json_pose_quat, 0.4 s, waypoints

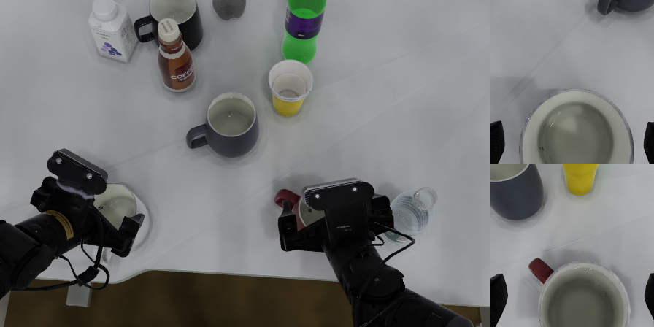R 259 -118 126, 71 19 -67, 26 -96 0, 99. L 243 194 102, 52 -23 -82, -41 -91 -1, 99. Camera 20 -22 891, 36 2 -93, 6 -100 0
{"right": {"position": [0.259, -0.118, 0.126], "rotation": [0.052, -0.906, -0.123, -0.401], "gripper": 0.099}, "left": {"position": [0.243, 0.194, 0.102], "rotation": [0.060, 0.933, -0.200, 0.292], "gripper": 0.099}}

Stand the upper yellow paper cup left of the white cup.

{"right": {"position": [0.259, -0.119, 0.126], "gripper": 0.100}, "left": {"position": [0.333, 0.091, 0.149], "rotation": [0.101, 0.905, -0.277, 0.306], "gripper": 0.088}}
